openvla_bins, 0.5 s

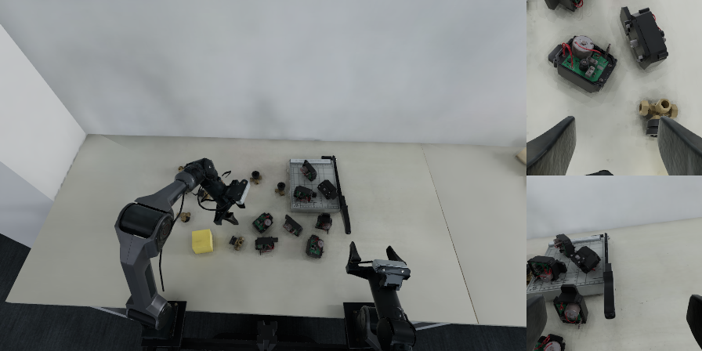R 304 207 803, 4 -65 76, 99 13 7, 99. L -83 127 946, 42 66 62, -30 75 -59, 58. Camera 937, 0 -54 -84

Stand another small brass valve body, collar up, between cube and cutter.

128 128 128 128 128 128 255 116 146 127 119 124 141 150
